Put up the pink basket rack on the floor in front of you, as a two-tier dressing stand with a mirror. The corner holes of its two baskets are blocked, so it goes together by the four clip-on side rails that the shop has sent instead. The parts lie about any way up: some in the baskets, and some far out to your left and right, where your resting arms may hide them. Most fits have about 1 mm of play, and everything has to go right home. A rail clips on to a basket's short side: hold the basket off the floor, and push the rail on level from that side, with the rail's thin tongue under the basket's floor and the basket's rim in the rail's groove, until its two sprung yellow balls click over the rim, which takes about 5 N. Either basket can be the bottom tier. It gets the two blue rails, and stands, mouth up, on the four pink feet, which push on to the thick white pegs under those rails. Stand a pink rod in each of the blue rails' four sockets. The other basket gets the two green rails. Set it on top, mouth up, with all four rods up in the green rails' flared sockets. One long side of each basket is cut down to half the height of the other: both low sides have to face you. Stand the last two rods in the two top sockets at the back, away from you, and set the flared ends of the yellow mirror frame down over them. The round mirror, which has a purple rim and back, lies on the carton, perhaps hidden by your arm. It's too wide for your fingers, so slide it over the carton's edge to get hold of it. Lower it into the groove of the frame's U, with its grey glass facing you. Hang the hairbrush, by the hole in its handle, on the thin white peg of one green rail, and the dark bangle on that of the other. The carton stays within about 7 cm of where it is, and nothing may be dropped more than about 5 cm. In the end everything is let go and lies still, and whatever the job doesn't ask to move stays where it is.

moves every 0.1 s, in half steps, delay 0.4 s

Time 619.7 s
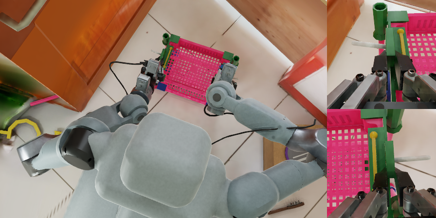C581 R561887338520590539593495463010e620801260 L499889364533555576593494463010e397832262

R513524495e511486491 L515512494
R513518495 L513510495
R508516499 L508508499
R505516502501500502491 L507508501501500502491
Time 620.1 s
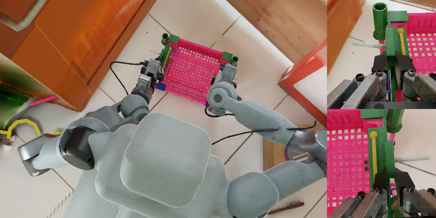C581 R561890338516590541593500463010e621801259 L499891364531556577593498463010e398833262

R504518500 L506512500
R504516498 L506510500
R504514498 L504510498
R502514499 L504510498
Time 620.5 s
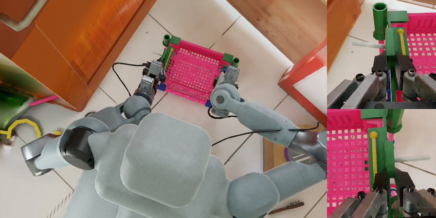C581 R562893338516590541593501463010e622800258 L500893364531556577593500463010e400834262

R502512499 L504508498
R502506499 L504504498
R501504497 L504502498
R501504497 L504502498
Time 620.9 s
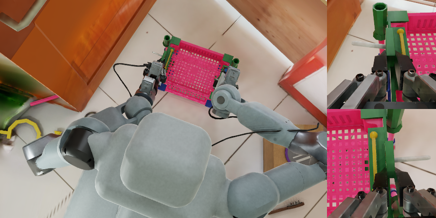C581 R562895338515590541593501463010e621801257 L501895364530556577593500463010e401835262

R501504497 L504502498
L504502498
L504502498
L503502497
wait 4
R500500500500500500514 L501502497500500500514
R500500500500500500514 L502502499500500500514
R502500499500500500512 L500500500500500500512
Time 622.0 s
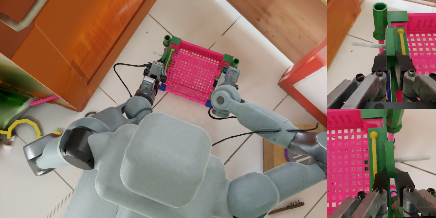C581 R563896338516590541593501463010e621801257 L501895364530556577593500463010e401835262

R504500500 L493498505
R504500500 L493498505
R504500500 L491498506
R506498500 L492498507
R506498500 L490470497
